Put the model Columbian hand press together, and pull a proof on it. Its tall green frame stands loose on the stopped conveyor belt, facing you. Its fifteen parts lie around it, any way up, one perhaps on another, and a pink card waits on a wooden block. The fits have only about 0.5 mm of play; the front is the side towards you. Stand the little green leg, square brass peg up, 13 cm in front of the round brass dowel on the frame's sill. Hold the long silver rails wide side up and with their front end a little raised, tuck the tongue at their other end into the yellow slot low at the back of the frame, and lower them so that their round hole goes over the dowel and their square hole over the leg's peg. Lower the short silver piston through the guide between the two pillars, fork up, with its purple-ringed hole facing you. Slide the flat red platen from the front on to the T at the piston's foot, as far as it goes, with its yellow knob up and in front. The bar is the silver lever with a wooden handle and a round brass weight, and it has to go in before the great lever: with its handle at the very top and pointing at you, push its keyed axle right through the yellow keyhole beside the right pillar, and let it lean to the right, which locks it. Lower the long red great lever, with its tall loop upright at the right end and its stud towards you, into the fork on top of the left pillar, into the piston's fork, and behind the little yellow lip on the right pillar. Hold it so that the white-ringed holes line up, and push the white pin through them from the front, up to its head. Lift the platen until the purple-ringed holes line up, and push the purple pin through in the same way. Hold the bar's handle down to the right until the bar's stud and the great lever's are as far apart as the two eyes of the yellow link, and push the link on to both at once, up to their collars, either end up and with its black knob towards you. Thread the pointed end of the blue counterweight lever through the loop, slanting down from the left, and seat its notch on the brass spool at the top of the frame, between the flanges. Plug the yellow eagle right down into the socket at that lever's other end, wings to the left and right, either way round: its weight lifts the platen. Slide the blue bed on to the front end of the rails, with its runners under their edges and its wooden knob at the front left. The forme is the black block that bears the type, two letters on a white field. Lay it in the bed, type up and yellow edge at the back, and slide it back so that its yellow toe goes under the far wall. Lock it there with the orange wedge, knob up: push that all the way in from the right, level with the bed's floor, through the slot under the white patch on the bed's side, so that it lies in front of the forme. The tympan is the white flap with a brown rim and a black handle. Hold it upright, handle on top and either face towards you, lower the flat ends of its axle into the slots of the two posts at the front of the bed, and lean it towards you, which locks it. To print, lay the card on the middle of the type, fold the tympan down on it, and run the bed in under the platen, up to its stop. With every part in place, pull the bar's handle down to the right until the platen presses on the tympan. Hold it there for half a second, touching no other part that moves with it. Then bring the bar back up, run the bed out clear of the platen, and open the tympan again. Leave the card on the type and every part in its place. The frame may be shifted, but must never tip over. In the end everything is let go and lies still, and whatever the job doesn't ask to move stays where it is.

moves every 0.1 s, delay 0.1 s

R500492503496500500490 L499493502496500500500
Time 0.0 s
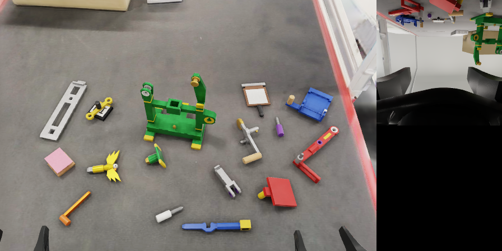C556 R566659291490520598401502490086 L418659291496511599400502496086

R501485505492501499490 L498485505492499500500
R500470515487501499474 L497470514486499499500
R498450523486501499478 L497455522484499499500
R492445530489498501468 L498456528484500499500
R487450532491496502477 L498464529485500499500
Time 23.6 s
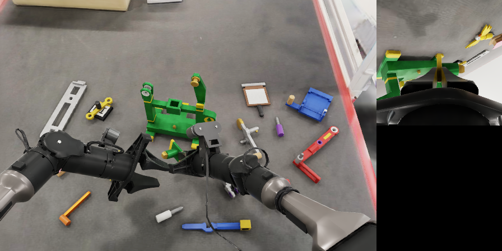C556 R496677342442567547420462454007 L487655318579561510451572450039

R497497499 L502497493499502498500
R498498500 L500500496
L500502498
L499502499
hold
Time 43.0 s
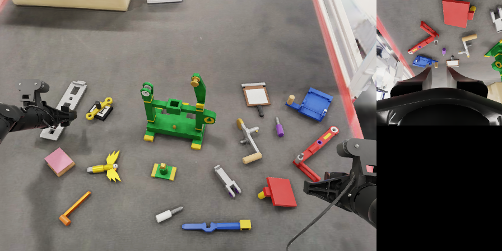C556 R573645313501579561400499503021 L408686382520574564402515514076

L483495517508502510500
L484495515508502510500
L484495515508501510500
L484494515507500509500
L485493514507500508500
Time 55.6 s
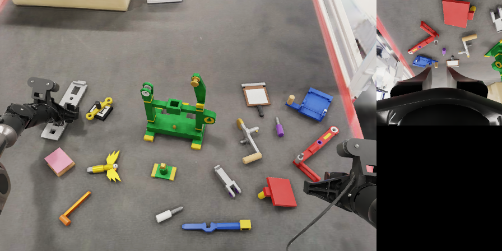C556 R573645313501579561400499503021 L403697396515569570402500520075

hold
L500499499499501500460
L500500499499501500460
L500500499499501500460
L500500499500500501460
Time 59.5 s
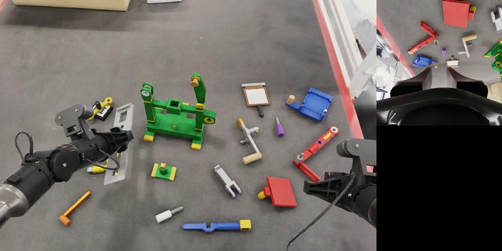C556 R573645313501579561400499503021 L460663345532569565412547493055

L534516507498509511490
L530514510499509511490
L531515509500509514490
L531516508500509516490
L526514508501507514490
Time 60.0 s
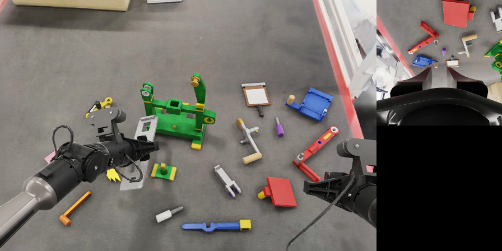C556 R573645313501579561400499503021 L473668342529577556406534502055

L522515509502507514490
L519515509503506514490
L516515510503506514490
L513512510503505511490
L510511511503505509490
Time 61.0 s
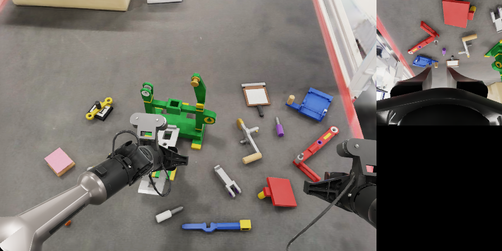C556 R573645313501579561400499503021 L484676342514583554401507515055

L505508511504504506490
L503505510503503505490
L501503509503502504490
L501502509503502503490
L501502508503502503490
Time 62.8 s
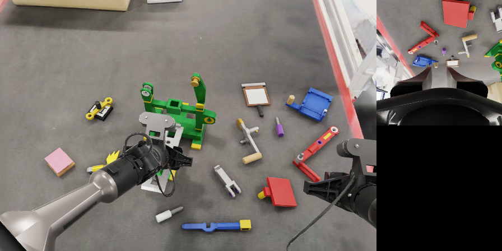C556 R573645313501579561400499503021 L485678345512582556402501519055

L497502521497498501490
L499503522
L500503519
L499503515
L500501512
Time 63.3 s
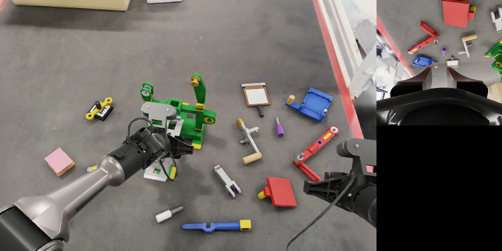C556 R573645313501579561400499503021 L486680354510583555402501517055

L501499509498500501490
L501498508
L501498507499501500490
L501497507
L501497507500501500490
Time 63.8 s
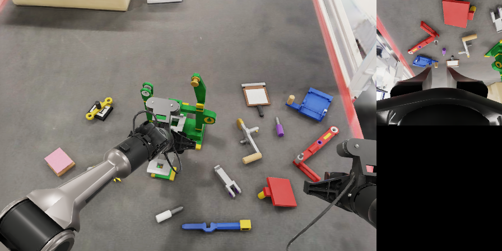C556 R573645313501579561400499503021 L487682357510584554402500519055

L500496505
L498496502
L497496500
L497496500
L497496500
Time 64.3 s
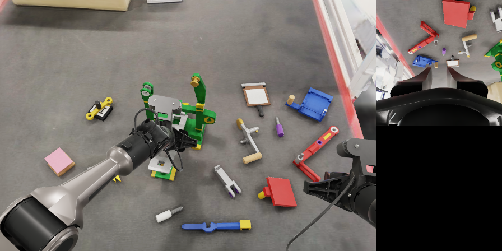C556 R573645313501579561400499503021 L488682359511583554402500520055

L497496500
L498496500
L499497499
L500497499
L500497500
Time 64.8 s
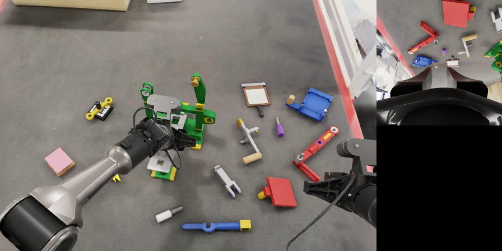C556 R573645313501579561400499503021 L487682359510584553402500519055

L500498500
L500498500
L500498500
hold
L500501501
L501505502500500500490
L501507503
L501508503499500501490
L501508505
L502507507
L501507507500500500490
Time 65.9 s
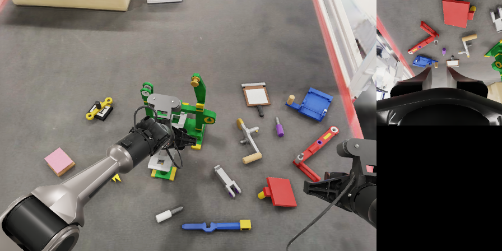C556 R573645313501579561400499503021 L488682360510584553402500519055

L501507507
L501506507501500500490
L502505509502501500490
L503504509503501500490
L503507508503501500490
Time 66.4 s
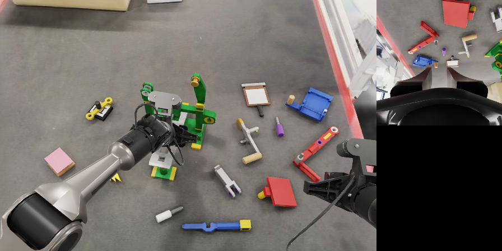C556 R573645313501579561400499503021 L488682362511583554402500519055

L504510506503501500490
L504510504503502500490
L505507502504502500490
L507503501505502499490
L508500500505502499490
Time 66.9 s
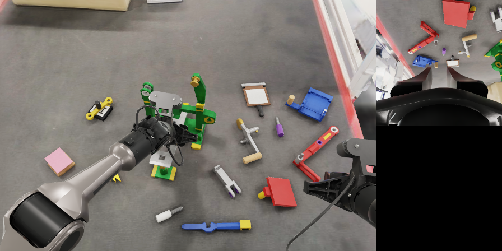C556 R573645313501579561400499503021 L488683364511581557402499520055

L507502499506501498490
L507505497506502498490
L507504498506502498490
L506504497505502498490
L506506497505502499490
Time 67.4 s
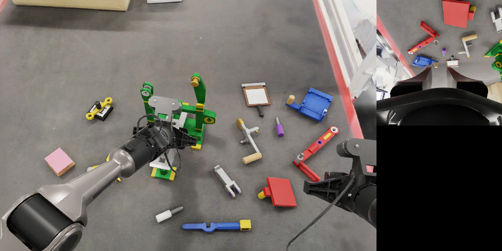C556 R573645313501579561400499503021 L488685364512577562402499520055

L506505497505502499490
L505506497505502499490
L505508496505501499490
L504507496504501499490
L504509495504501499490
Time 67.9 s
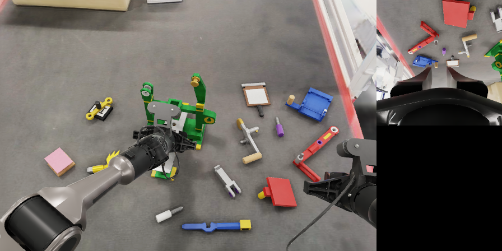C556 R573645313501579561400499503021 L488687364513573567402499520055

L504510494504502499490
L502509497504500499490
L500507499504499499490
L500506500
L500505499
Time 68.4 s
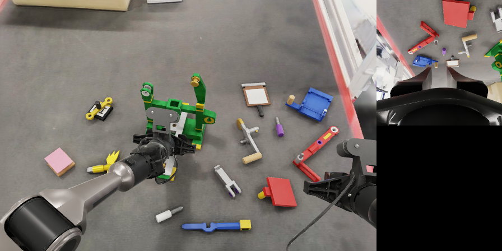C556 R573645313501579561400499503021 L488688364515568571402501519055

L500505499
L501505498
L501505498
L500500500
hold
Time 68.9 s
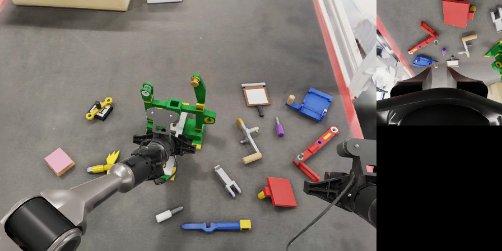C556 R573645313501579561400499503021 L488688364515568572402500519056

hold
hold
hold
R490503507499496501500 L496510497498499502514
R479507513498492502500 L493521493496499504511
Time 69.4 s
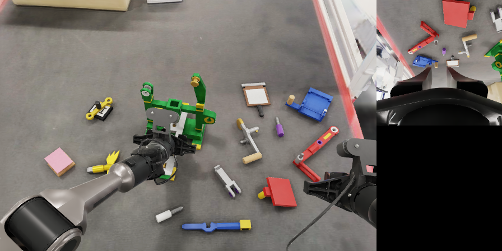C556 R573645313501580561400499503021 L488688364515568572402501519056

R470512521498488502500 L493520494496499503523
R466513525498487502500 L493519494496499503515
R468512525499487501500 L493519493496498503507
R468513524499487501507 L493519494496498503500
R466514523499487500507 L493519494496498503500
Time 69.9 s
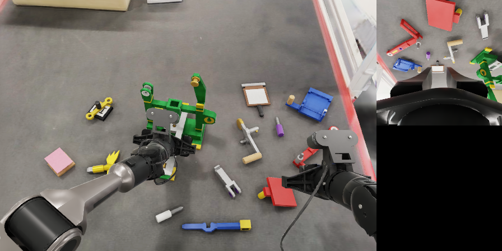C556 R563652321491582556401498488023 L488688364515568572402501519080

R467514520499488500500 L493518494497499504500
R467515518499488501500 L493508491497499502500
R466516517499488501500 L495496489
R467515515500489501500 L497487489500499500500
R467516513500490500505 L496481488
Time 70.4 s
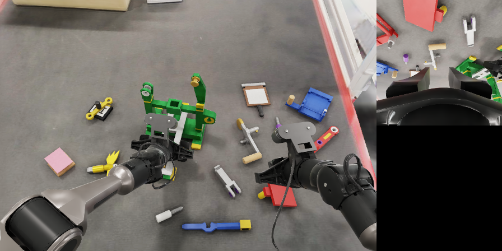C556 R550662329482585549404497471028 L486691361513571569402500518080

R466517512500490500505 L493480487
R467518511499490500500 L491483486500498501500
R468519510499490500500 L481482491500496502500
R468520508499490500500 L472482495500495502500
R468521508499490500500 L466481498500494502500
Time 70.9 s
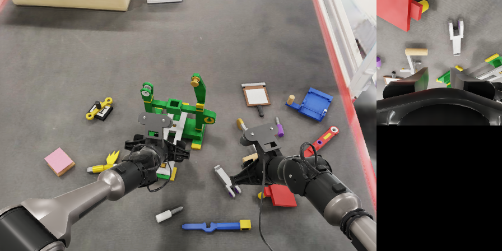C556 R537674333478588543409497458032 L483684357512570571401500516080

R477511505501493501500 L472487500499495502500
R479512504501494500505 L471487500499495503500
R478516504501493499505 L469487498499496503500
R475523504500492498500 L464484497499495503500
R481512503500494499500 L473489498499496502500
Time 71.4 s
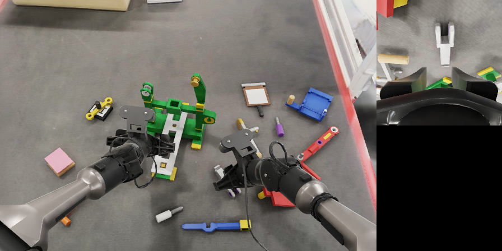C556 R527687335476590537415499447037 L470675357505570571400498509080

R489499502501497501500 L472489496498496502500
R495489502502499502500 L468487493498496502500
R497486502503500502500 L465487492498496502500
R498486501502500502500 L463486490498496502500
R498487501 L463486489497496502500
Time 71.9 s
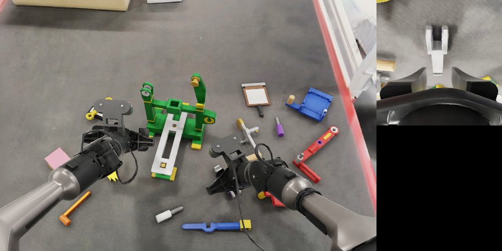C556 R524690336476590535416499445037 L459669355500570571400497504080

R498488500 L466488488497496502500
R499491499 L466489486497496501500
R500494499 L466490483497497501500
R500497499 L468492484497498501500
L469492482496498500500
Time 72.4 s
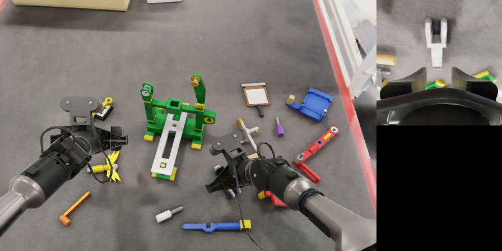C556 R524687336474589537416499445037 L444661349494572569400495497080

L470493479496498500500
L473494480496498500500
L475494478497499499500
L476493476497500499500
L476493474497500498500
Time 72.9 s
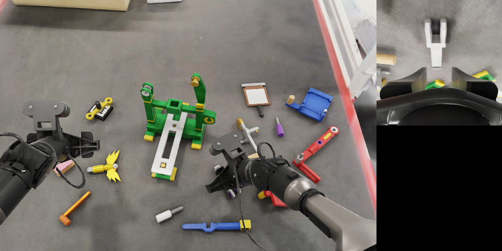C556 R524687336474590536417498445037 L431655339492575566400496492080

L479492472
L482492471499501498500
L485493473
L490497481499502498500
L494499485499503498500
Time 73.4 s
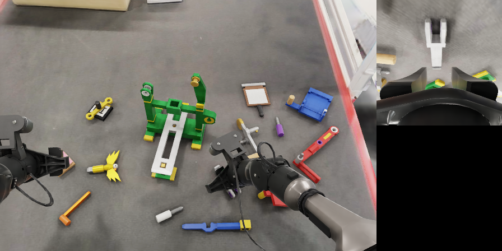C556 R524687336474590536417498445037 L421647325493575566400497492080

L497501487500503498500
L498503489500503498500
L500503493
L500504497
L501505500
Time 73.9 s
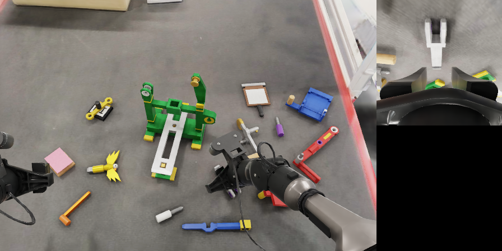C556 R524687336474590536417498445037 L418644316495574567400498494080

L501506502499502498500
L501506503
L501506503
L501506503
L502506506499501498500
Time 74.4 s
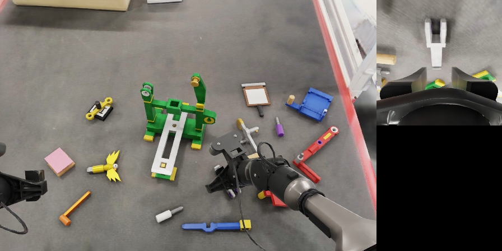C556 R524687336474590536417498445037 L417643312495574567400498495080

L502507509
L503508511
L503508512
L503508512
L503508512
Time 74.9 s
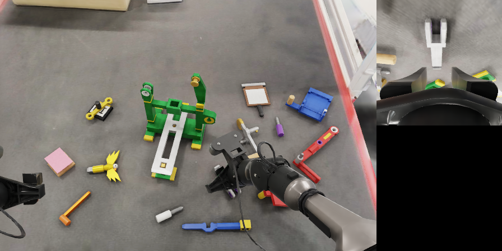C556 R524687336474590536416498445037 L417643311496574567400498495080

L502507511
L501504509
L501501506
L500500503
hold
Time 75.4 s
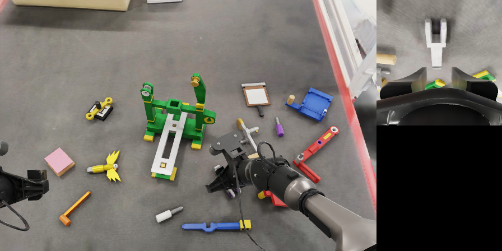C556 R524687336474590536416498445037 L418645313497575566400500496080

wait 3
R498505506501500500500
R496509513502500500500
R495515515
R495518514
R496518511
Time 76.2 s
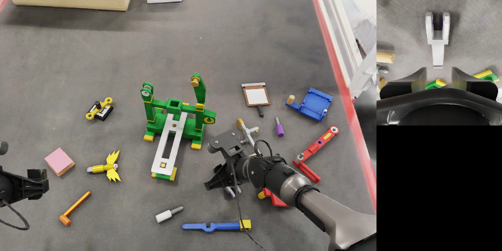C556 R523689339474589537417499445037 L418644314497575567400500496080

R497514509
R497512506
R497511504
R497510503
R497511502500500499500
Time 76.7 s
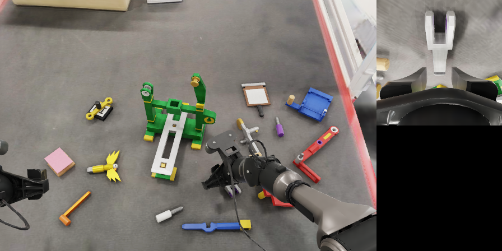C556 R522695341474589538416499445037 L418644314497575567400500496080

R497511501
R497509500
R496505500
R496503500
R496503500
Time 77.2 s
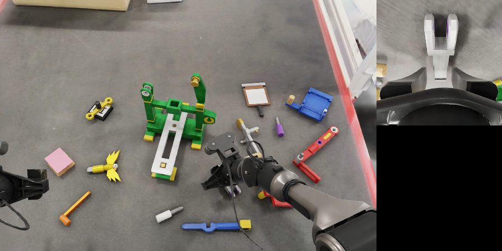C556 R522697342475589537416499445037 L418645314497575567400500496080

R497503500
R497502500
R498502500
hold
hold
hold
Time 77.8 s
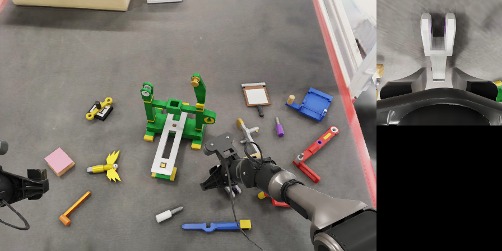C556 R521697342475589537416499445037 L418645314497575567400500496080

hold
hold
R500500500499500500463
R500500500499500500463
R500500500499500500479
R500500499499500500483
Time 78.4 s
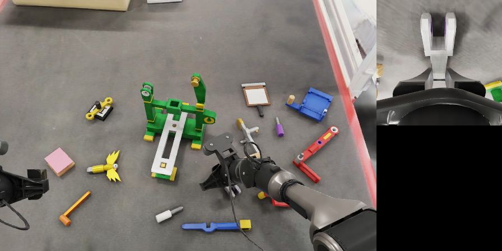C556 R521698342475589537416499445018 L418645314497575567400500496080

R500500499499500500483
R501500499499500500483
hold
hold
hold
hold
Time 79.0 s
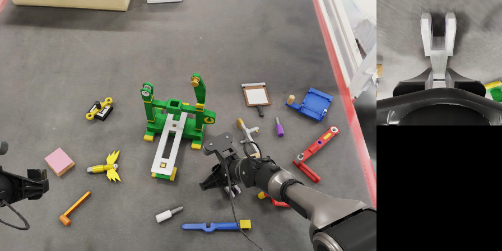C556 R521698342475589537416499445018 L418645314497575567400500496080

L500502503502503505500
L500505507503506509500
L500509512505510515492
L500510516507512519492
L504511517507514521491
L507511517508516521494
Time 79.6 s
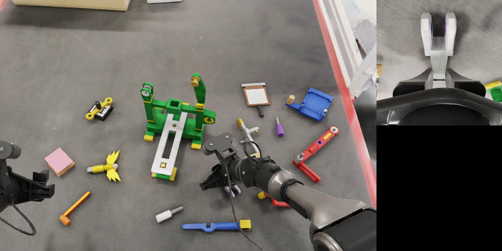C556 R521698342475590537416499445018 L418648317494570571401486506072

L511510516508517519492
L515510514508518518494
L520510512508520517493
L523510510507521516495
L527511507507521514493
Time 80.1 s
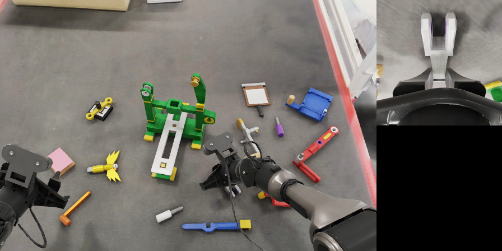C556 R521698342475590537416499445018 L422655322496562578411462526059

L529511504507522514495
L532512501506522512493
L533513498505522510495
L535515494505523509493
L536516491504524509495
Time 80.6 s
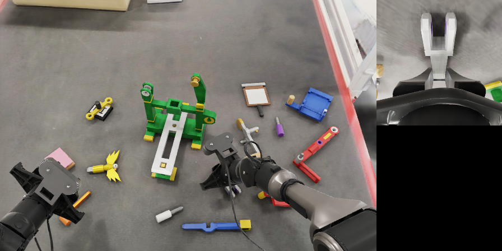C556 R521698342475590537416499445018 L434661322511556582430446546048

L537517488504524508494
L537518485503524507500
L535514486503523507495
L533511489504523507500
L527501499506521508500
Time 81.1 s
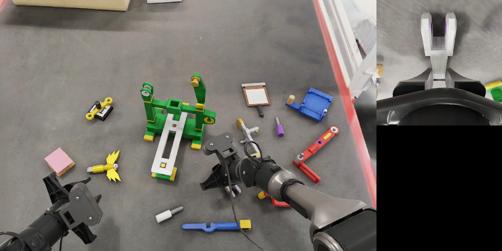C556 R521698342475590537416499445018 L448669316533555577458435564038

L523493507508519508500
L520490512510517509500
L518488516511517510500
R500487503502500501490 L517489516511517511500
R500475506504500501490 L517490515511516510500
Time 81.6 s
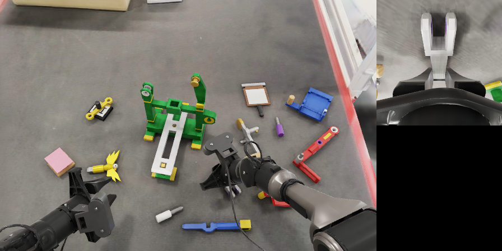C556 R521697342475590536416499445018 L457668319547552571487424564038

R492464506504500502490 L517491513511517510500
R483455507503501504490 L517492512511517509500
R470459508498505508490 L516493511510517509500
R460467508494508511490 L516493510510517508500
R463477506493507510490 L512493508508512506500
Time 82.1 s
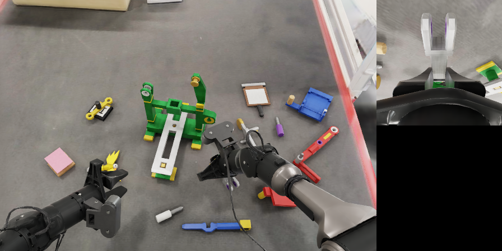C556 R516685344471589535414492449018 L465668322558551563516417553038

R463480504492508509490 L508493507507508504500
R461479501491508510490 L506493507506506502500
R461476501491509510490 L505493507505505501500
R458474500491509511490 L505493507505505501500
R455475499490510511490 L505493507505505502500
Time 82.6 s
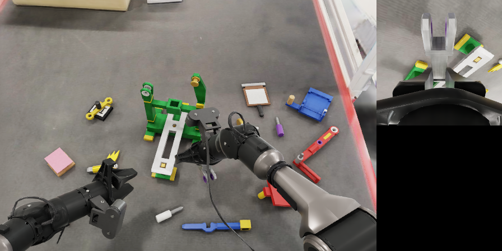C556 R504680345466590527411479460018 L468669323563551559527415545038

R458478498491509510490 L504493506505504501500
R457483498491510510490 L506496505505507502500
R458486497492510510490 L507498505505509502500
R459487497492509510490 L508499505505509502500
R469487497495506508490 L505496504504506501500
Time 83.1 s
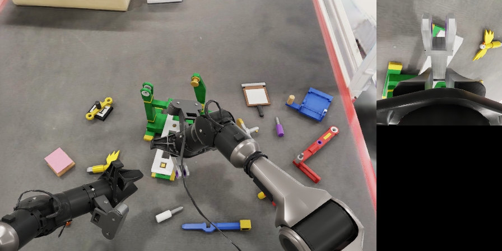C556 R489676346461590520409465477018 L471671323568552552537415536038

R473487497496505507490 L502493505503502500500
R475487498497505507490 L500491505502499499500
R476487498497505507490 L499490506502497498500
R477487497498504506490 L499490506502496497500
R480486497498503506490 L499490506502496497500
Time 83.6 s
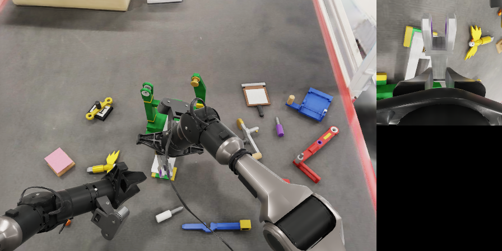C556 R481677346457589516410459488018 L472672323570552548541415532038

R481485497499503506490 L499491505501497498500
R482485497499503506490 L499493504
R481485497499503505490 L499495502
R482484497500502505490 L499498501
R485484497501501505490
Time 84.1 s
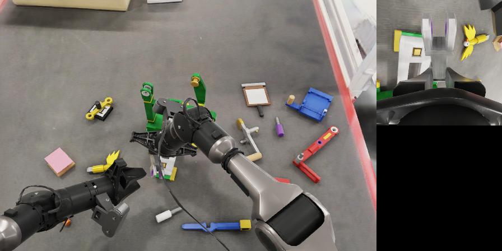C556 R477678346456589514410457494018 L473670324570550550539413532038

R489484497502501504490
R490483498502500504490
R491483498502500504490
R491483498502500504490
R492485498502500504490
